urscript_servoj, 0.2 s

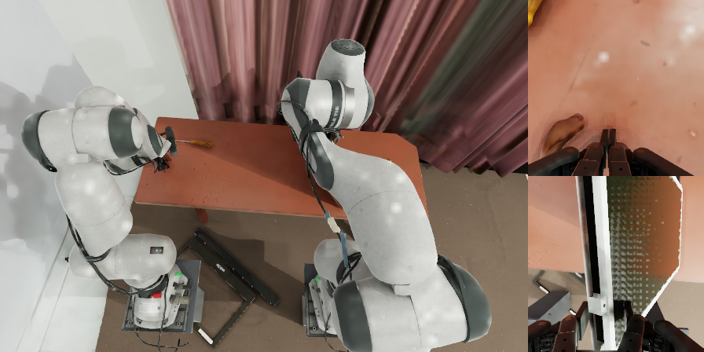R joints -7 -39 20 -138 17 100 4, 338 -173 394, -2 8 -100, 1 -100 -8, 42. L joints 4 19 3 -143 -21 162 98, 461 373 23, 3 -9 -100, -94 -33 0, 5. Camera -180 -41 1171, 47 0 -88, 3 -100 2
servoj([-0.1275, -0.6739, 0.3426, -2.4091, 0.2979, 1.7458, 0.0654]) # right
rq_move(136) # right
servoj([0.0773, 0.3370, 0.0582, -2.4939, -0.3736, 2.8274, 1.7112]) # left
rq_move(242) # left

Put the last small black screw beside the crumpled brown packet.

servoj([-0.1268, -0.6413, 0.3888, -2.3848, 0.2877, 1.7750, 0.0911]) # right
rq_move(247) # right
servoj([0.0741, 0.3237, 0.0612, -2.5034, -0.3702, 2.8238, 1.7072]) # left
rq_move(207) # left
